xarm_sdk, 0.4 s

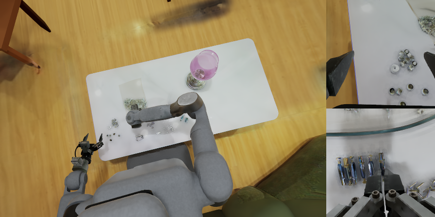R 322 43 15, 0 0 -100, 0 -100 0, 6. L 294 335 183, 78 -20 -59, -24 -97 2, 88. Camera 193 -97 1232, 15 -3 -99, -23 -97 0
right.set_servo_cartesian([321.9, 42.6, 15.5, 180.0, -0.2, 0.2])
right.set_gripper_position(62)
left.set_servo_cartesian([294.1, 334.7, 182.8, 178.0, -53.6, -12.2])
left.set_gripper_position(850)

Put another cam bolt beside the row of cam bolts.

right.set_servo_cartesian([319.9, 52.7, 12.1, 180.2, -0.1, 0.5])
right.set_gripper_position(0)
